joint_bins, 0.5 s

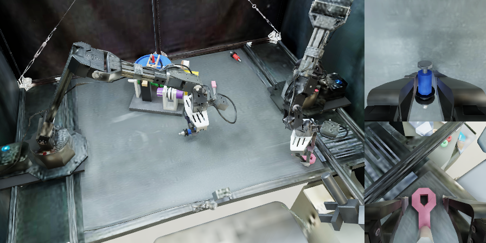R joints 43 4 49 46 46 -126, -260 -357 16, -38 -36 -85, -70 71 1, 55. L joints -5 32 -9 0 66 -6, -49 -8 35, -1 -1 -100, -100 1 1, 17. Camera -712 228 864, 64 -19 -74, -29 -96 0

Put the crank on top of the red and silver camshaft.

128 128 128 128 128 128 232 128 130 129 128 125 128 0
